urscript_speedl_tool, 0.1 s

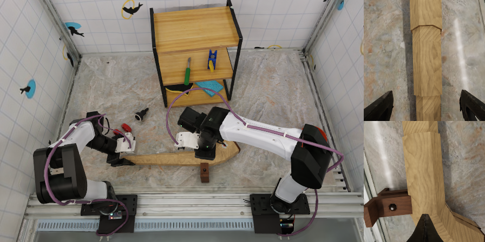R 39 833 341, -11 99 5, 10 -4 99, 0. L -220 890 355, 63 78 -3, -5 0 -100, 67. Camera 951, -3 87 49, 100 4 0

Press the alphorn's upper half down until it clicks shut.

speedl(in_tool([0.022, -0.007, 0.013, -0.06, -0.08, -0.13]), a=5) # right
rq_move(255) # right
speedl(in_tool([0.000, 0.000, 0.000, 0.00, 0.00, 0.00]), a=5) # left
rq_move(77) # left
